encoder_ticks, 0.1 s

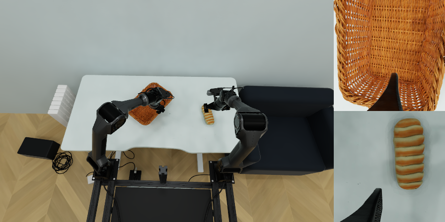R joints 0 103 -57 3 37 -11, 349 -293 150, 17 2 -99, 16 -99 1, 100. L joints -41 118 -81 22 53 -22, 354 74 160, 28 11 -95, -52 -82 -25, 69. Camera -152 -4 1084, 46 0 -89, 2 -100 2
2050,3215,1398,2083,2469,1918,100,1579,3385,1124,2304,2653,1794,69

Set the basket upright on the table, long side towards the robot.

2054,3265,1350,2079,2496,1910,100,1558,3442,1055,2298,2696,1806,68
